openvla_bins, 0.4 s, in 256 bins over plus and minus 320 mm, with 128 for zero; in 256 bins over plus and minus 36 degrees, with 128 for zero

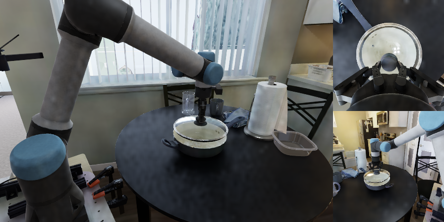R 167 29 878, -1 92 39, -12 39 -91, 50. Camera 533, 0 -92 -39

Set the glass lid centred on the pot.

128 132 130 128 128 128 30
